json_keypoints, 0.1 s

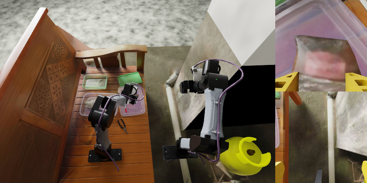R 271 -276 318, 47 1 -88, 0 -100 -1, 93. L 402 56 25, 53 -25 -81, -45 -89 -2, 47. Camera -155 45 971, 54 -3 -84, -5 -100 0
{"right": {"points": [214.2, -277.0, 424.2, 270.9, -219.4, 319.0, 271.0, -332.4, 317.9]}, "left": {"points": [338.3, 86.1, 122.0, 386.8, 26.2, 24.0, 417.2, 86.0, 25.6]}}

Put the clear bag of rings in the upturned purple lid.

{"right": {"points": [214.1, -277.0, 424.2, 270.8, -219.4, 319.0, 270.9, -332.4, 317.9]}, "left": {"points": [346.9, 88.2, 118.9, 403.2, 29.9, 25.0, 430.5, 86.1, 27.2]}}
